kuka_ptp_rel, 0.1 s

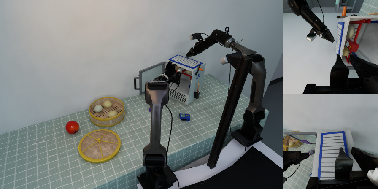R joints -3 107 -109 23 59 -24, 502 -242 304, 63 32 -71, 35 -93 -11, 31. L joints -32 114 -78 46 -43 53, 439 -86 269, 50 -86 1, 0 0 -100, 35. Camera -441 580 841, 73 -37 -58, -45 -89 0

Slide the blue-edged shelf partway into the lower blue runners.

R: GRIP(31.7)
L: PTP_REL {A1 -0.07, A2 0.10, A3 -0.24, A4 0.25, A5 0.20, A6 -0.25}
L: GRIP(33.6)
